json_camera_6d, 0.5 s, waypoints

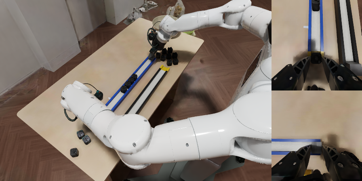R 103 -230 1153, -31 42 85, 54 -66 52, 33. L -179 124 864, 17 40 90, 84 42 -34, 31. Camera 799, 0 -62 -78
{"right": {"position": [0.103, -0.230, 1.153], "rotation": [-0.784, -0.621, 0.021, 0.537, -0.661, 0.524], "gripper": 0.033}, "left": {"position": [-0.179, 0.124, 0.864], "rotation": [0.511, -0.818, 0.262, 0.842, 0.417, -0.342], "gripper": 0.031}}

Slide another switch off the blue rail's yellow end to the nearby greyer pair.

{"right": {"position": [0.103, -0.230, 1.153], "rotation": [-0.783, -0.622, 0.021, 0.538, -0.660, 0.524], "gripper": 0.019}, "left": {"position": [-0.180, 0.099, 0.834], "rotation": [0.514, -0.817, 0.261, 0.842, 0.422, -0.336], "gripper": 0.000}}
